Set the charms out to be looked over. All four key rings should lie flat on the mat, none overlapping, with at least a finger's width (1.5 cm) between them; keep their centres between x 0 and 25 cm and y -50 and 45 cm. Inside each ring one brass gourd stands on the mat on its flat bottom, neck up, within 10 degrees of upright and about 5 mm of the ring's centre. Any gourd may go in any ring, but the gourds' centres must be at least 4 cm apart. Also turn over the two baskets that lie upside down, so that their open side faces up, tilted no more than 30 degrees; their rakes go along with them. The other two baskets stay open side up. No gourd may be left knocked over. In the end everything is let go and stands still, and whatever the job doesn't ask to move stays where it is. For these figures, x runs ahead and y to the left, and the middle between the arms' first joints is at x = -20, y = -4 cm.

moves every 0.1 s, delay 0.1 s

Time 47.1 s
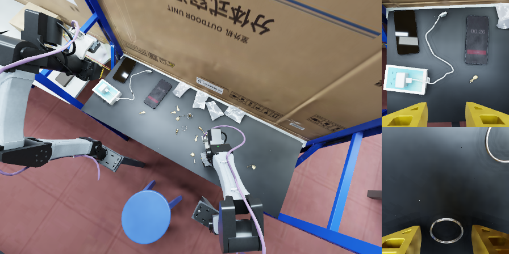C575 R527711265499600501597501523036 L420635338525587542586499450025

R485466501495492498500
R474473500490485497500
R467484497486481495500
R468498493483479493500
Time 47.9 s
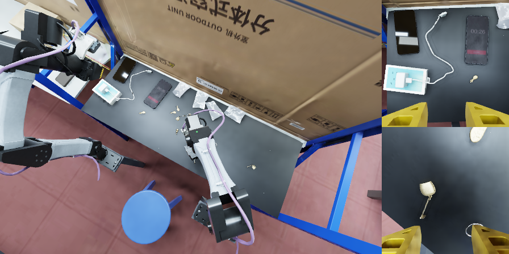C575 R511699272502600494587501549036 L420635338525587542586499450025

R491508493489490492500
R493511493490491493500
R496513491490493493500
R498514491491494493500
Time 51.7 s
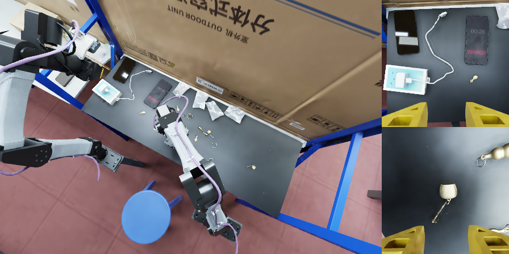C575 R490704285510599492554501584030 L420635338525587542586499450025

R494504507502499502500
R494504508502499502500
R494504508502499502500
R494504507502499502500
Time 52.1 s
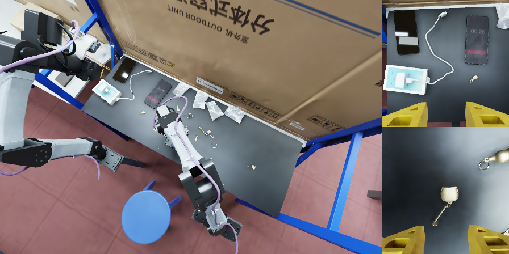C575 R490705285510599492553501585030 L420635338525587542586499450025

R494502507502499502500
R494501507502500502500
R494501507502500502500
R494501507502500502500
R494500506502500502500
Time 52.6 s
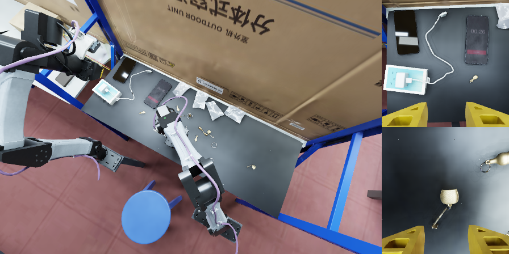C575 R490706285510599492553502585030 L420635338525587542586499450025

R495498506502500502500
R496497504
R497498503
hold
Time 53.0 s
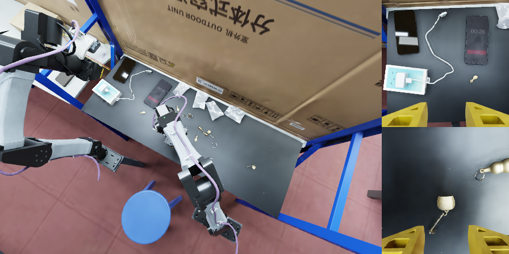C575 R489706287509599494553500585030 L420635338525587542586499450025

hold
hold
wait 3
R501503498496499494500
R502505498493499487500
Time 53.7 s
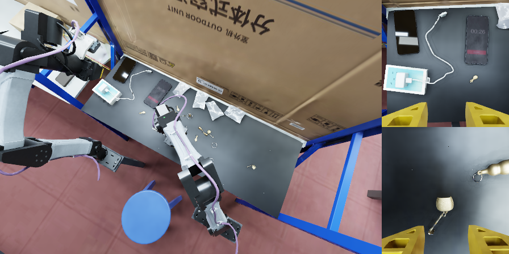C575 R488706288509599494553500585030 L420635338525587542586499450025

R503506495489499482500
R509506488486499478500
R515503484486500478500
R519500483487501478500
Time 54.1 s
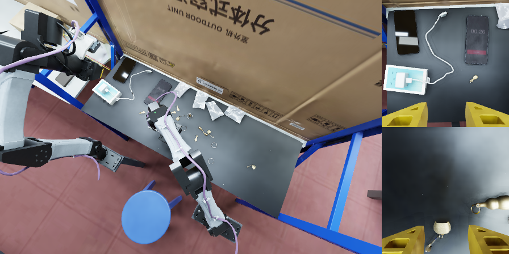C575 R484710291521597488549500587030 L420635338525587542586499450025

R520498484490502483500
R519499485493502487500
R517499486494502490500
R515501488495502492500
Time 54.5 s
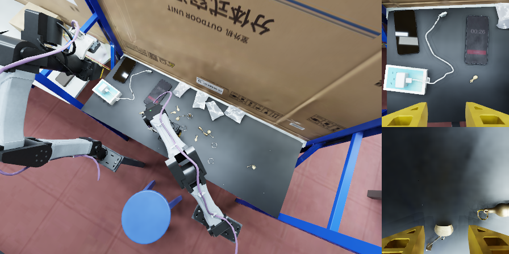C575 R485711289529594483549501587030 L420635338525587542586499450025

R514503488495501492500
R514504489495501493500
R513505489496501493500
R513505489496501493500
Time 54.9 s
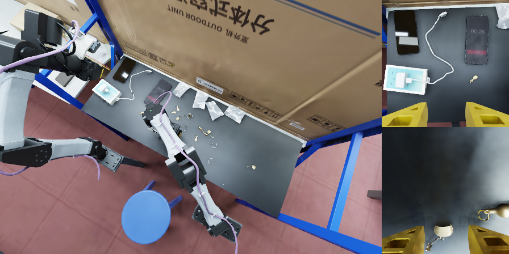C575 R486711289529594483549500587030 L420635338525587542586499450025

R513505489496501493500
R512505490496501493500
R512505491497501494500
R512505491497502494500
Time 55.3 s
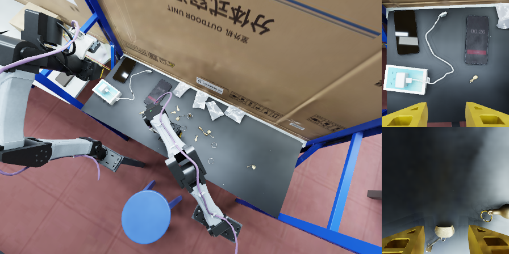C575 R486712289530594482549501587030 L420635338525587542586499450025

R511504491497502494500
R510502493498501494500
R510502493498501494500
R510502493498501495500
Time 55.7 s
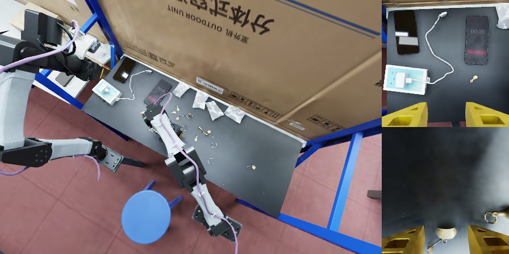C575 R487713288531593481550501587030 L420635338525587542586499450025

R509502493497501495500
R507501494498501496500
R506501495497501497500
R506501495497501497500
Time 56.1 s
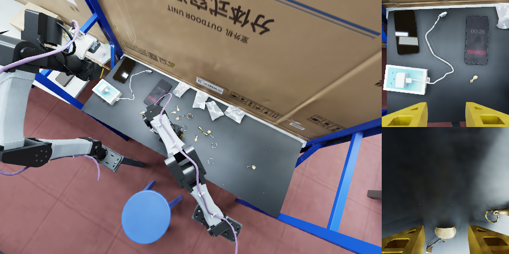C575 R488713288533593481550500587030 L420635338525587542586499450025

R505501495497500498500
R504501496
R502501498
hold
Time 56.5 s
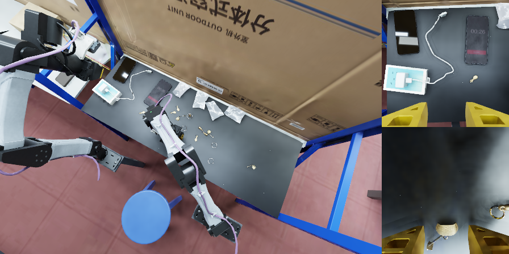C575 R489713287535591480550500586030 L420635338525587542586499450025

hold
hold
hold
R499501500500500501495
R499501500500500501495
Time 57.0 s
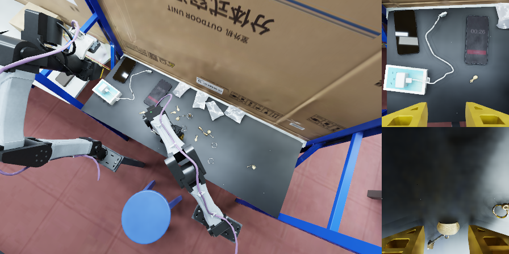C575 R489713286536591479550500586029 L420635338525587542586499450025

R498501500500500501494
R498501500500500501494
R498501500500500501494
R498501501500500501494
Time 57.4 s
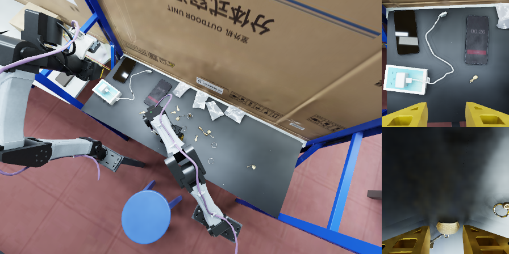C575 R489713286536591479550500587019 L420635338525587542586499450025

R498501501500500502494
R498501501500500502494
R497501501501500502494
R497501501501500501495
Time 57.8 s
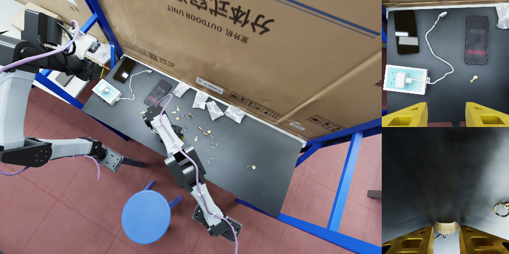C575 R489713286536591479550500587015 L420635338525587542586499450025

R498501501501500501495
R498493502501500501507
R499486502
R499474500503500505500
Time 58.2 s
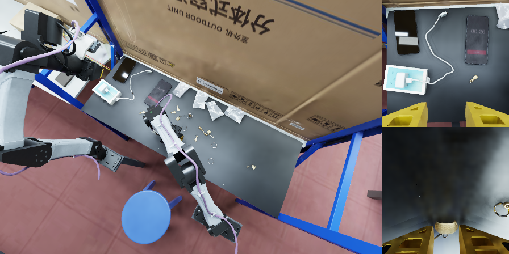C575 R489713286536591479550500587015 L420635338525587542586499450025

R499461499505499509500
R499457497508498515500
R498452501514497521500
R496455507519497526500
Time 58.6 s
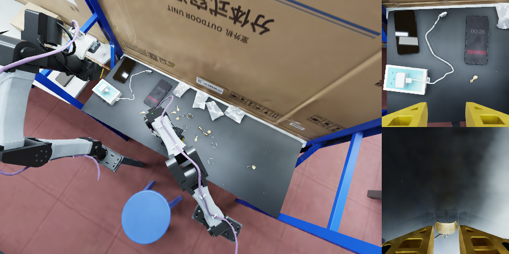C575 R491710282533592477549504587015 L420635338525587542586499450025

R493462512521497529500
R490471515522496530500
R489476516522496530500
R487477517523495530500
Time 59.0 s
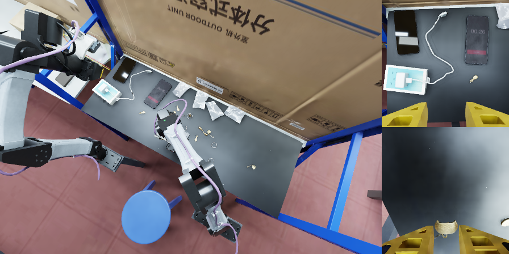C575 R493704278512598487548506588015 L420635338525587542586499450025

R486475519524495531500
R485474520524495532500
R485473521525495532500
R484473521525495532500
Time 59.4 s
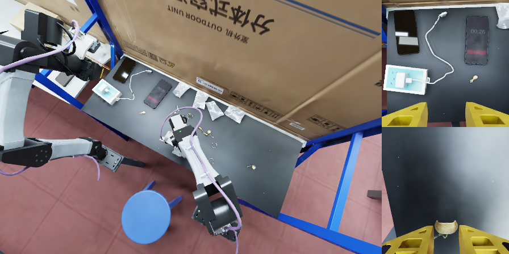C575 R494705276489599497545508589015 L420635338525587542586499450025

R484472521525494532500
R484470521525494532500
R485468522526494533500
R485466521526494533500
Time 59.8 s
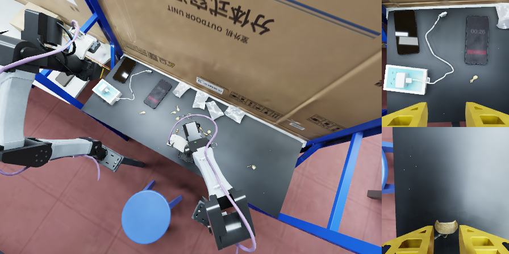C575 R494706273462592507542511590015 L420635338525587542586499450025

R486465521527494532500
R486464520527494532500
R487463519527494532500
R488462519528494532500
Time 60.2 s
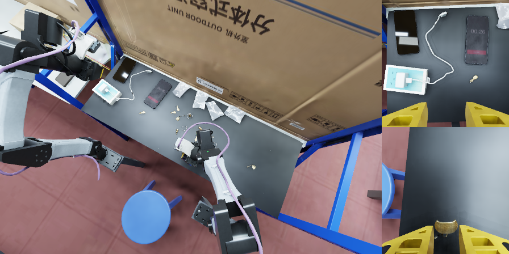C575 R494707272442580514540513591015 L420635338525587542586499450025

R489461519528493532500
R490460518528493531500
R492461517528493531500
R493465514526493529500
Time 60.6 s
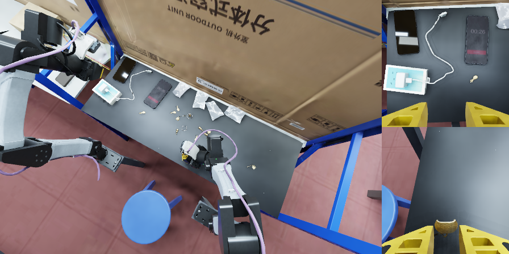C575 R493704272421557523536512593015 L420635338525587542586499450025

R494470511524494528500
R495470510523494526500
R497470511522495524500
R498469512522495520500
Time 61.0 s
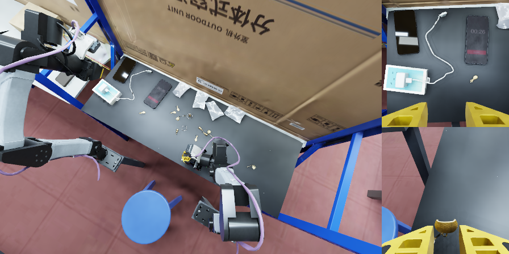C575 R493705271411538526532512594015 L420635338525587542586499450025

R499470512521496517500
R499473512519496514500
R500477512517496511500
R502483518516497508500
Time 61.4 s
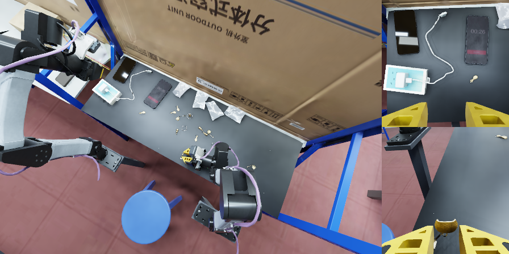C575 R492705271407523527530511595015 L420635338525587542586499450025

R504487521515497505500
R505489523514498504500
R504484522514498503500
R503484520514498502500
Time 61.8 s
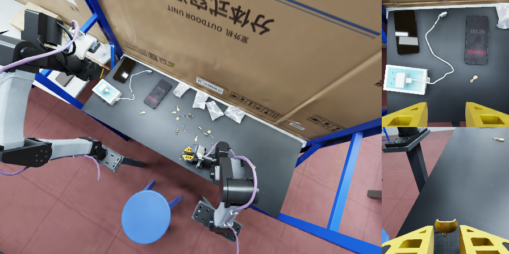C575 R493707274405517527529509595015 L420635338525587542586499450025

R504487519512499501500
R504488520511499501500
R505490519510499501500
R504491517509500500500
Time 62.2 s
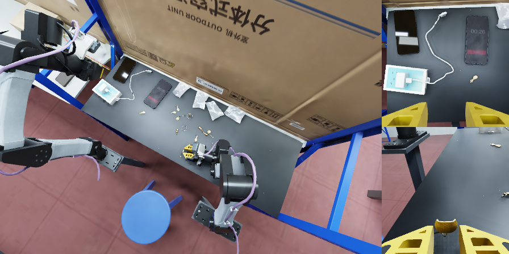C575 R493707276405516526527507596015 L420635338525587542586499450025

R505494516508500500500
R505496516507501499500
R505497517507501499500
R505497515506502499500
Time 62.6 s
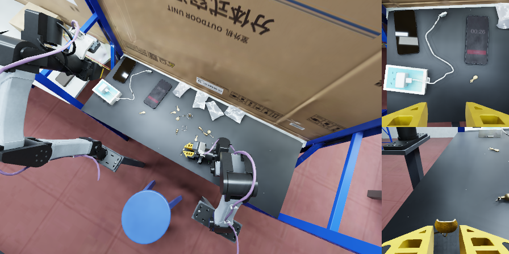C575 R493707278404514525526504597016 L420635338525587542586499450025

R504497513505502499500
R504497512504503498500
R504498512504503498500
R504498512503503498500
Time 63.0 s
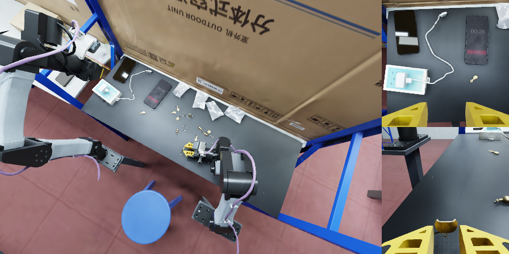C575 R494707279404513524525503597016 L420635338525587542586499450025

R504498512503503498500
R504498511503503498500
R504497509503503499500
R503497508502502499500
